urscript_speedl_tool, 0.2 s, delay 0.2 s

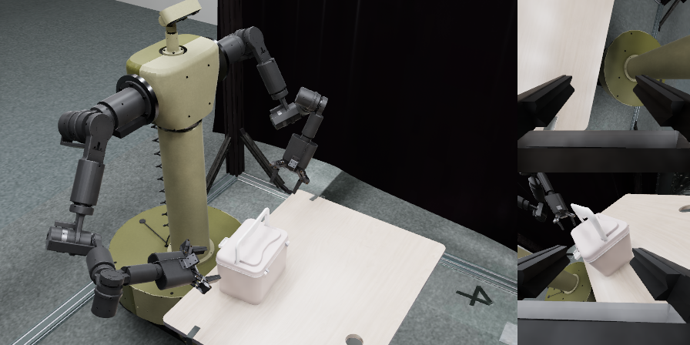R -132 1127 1191, 64 46 62, 45 44 -78, 78. L 86 1230 1701, -39 90 -19, -89 -31 34, 78. Camera 1319, 0 56 83, 100 0 0

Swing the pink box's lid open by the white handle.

speedl(in_tool([0.022, 0.004, 0.026, 0.24, 0.75, -0.71]), a=5) # right
rq_move(0) # right
speedl(in_tool([0.158, 0.035, 0.122, 0.05, 0.42, 0.91]), a=5) # left
rq_move(0) # left
